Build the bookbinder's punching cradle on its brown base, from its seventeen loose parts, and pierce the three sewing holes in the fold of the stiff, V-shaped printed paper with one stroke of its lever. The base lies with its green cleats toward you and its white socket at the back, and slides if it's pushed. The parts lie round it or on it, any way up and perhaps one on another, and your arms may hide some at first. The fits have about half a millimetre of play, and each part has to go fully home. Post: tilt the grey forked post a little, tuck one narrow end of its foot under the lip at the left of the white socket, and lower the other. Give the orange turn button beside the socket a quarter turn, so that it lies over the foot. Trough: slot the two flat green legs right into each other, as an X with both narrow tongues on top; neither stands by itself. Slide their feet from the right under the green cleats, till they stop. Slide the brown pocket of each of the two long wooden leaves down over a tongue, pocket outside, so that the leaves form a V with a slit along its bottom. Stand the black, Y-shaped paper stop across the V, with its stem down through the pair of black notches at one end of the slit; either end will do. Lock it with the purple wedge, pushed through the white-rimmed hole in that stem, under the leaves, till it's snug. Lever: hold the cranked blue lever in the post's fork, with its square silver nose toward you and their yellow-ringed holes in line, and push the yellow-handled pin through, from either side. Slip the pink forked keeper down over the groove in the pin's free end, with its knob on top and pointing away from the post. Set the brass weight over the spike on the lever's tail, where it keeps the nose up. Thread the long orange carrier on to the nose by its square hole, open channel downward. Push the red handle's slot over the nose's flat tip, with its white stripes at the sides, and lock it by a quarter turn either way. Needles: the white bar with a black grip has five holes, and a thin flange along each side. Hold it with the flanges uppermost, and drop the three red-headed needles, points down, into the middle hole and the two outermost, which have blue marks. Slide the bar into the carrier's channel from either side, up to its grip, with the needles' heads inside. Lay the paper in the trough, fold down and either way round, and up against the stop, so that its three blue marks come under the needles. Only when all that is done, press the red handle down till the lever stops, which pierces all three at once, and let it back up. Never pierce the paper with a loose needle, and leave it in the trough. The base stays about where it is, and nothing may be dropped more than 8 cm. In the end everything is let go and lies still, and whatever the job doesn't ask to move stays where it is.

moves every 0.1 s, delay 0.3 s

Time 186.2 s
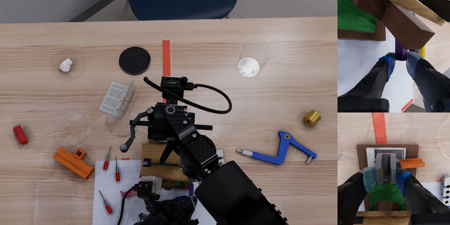C571 R500690308502596526600500493024e530629252 L513694271566554552568427490014e452639206

L500499507503500500490
L500500508503500500490
L500501508504500500490
L500501509e497501510
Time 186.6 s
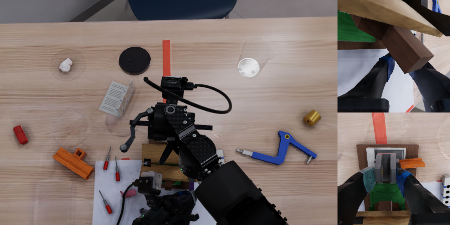C571 R500690308502596526600500493024e530629252 L514694273566553553568427489014e452640208

L501501508e497501511
R501501498 L500499507
R502502497 L499498505
R502501497 L499500503
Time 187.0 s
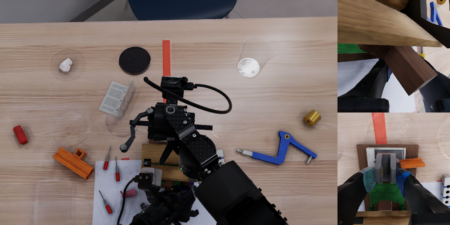C571 R500690308502596526600500493024e530629251 L514694277566550556567427487014e453640210

R501501497 L499502503
R501501498 L499500503
R501501498 L498500503
R501501497 L498500503
